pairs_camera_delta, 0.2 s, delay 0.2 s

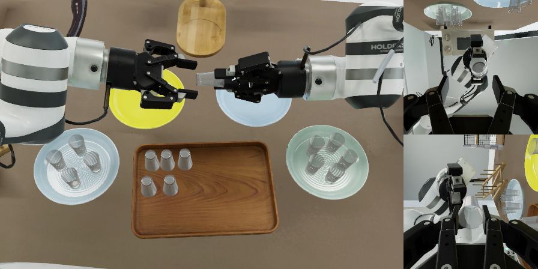R 36 -108 812, -100 1 -3, -2 49 87, 33. L -15 -105 788, 96 11 25, -2 -88 47, 67. Camera 850, 2 -49 -87

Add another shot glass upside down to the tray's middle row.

R: grip=-33 | L: position x=+14 y=-4 z=+22 rotation rx=-0.9 ry=+7.8 rz=-4.4 grip=+1
